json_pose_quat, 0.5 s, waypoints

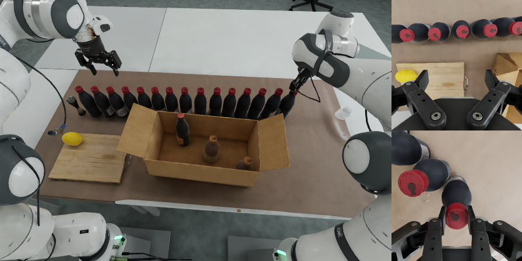R 649 -404 194, -1 2 -100, 70 -72 -3, 32. L 556 399 333, -1 1 -100, -2 -100 -1, 87. Camera -7 -3 871, 52 5 -85, 7 -100 -1
{"right": {"position": [0.649, -0.404, 0.194], "rotation": [0.013, -0.926, -0.377, 0.002], "gripper": 0.032}, "left": {"position": [0.556, 0.399, 0.333], "rotation": [0.003, -1.000, 0.010, 0.003], "gripper": 0.087}}

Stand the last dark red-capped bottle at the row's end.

{"right": {"position": [0.647, -0.407, 0.195], "rotation": [0.000, -0.928, -0.374, 0.002], "gripper": 0.000}, "left": {"position": [0.557, 0.399, 0.333], "rotation": [0.002, -1.000, 0.010, 0.003], "gripper": 0.088}}
